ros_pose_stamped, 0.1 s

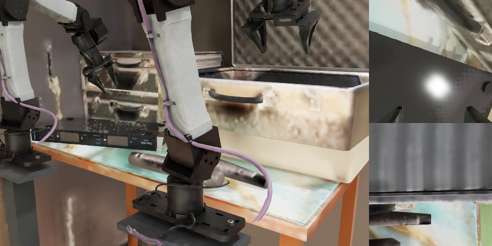R 278 -322 302, 47 0 -88, -2 -100 -1, 90. L 349 312 168, 44 -17 -88, 62 -66 43, 39. Camera -444 -614 309, 77 59 -22, 61 -79 0
right_pose: {position: {x: 0.2780, y: -0.3216, z: 0.3015}, orientation: {x: -0.970, y: 0.009, z: -0.241, w: 0.001}}
right_gripper: {position: 0.0896}
left_pose: {position: {x: 0.3485, y: 0.3119, z: 0.1683}, orientation: {x: 0.893, y: 0.379, z: 0.173, w: 0.168}}
left_gripper: {position: 0.0391}

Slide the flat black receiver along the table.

left_pose: {position: {x: 0.3756, y: 0.3102, z: 0.1389}, orientation: {x: 0.842, y: 0.468, z: 0.152, w: 0.221}}
left_gripper: {position: 0.0142}
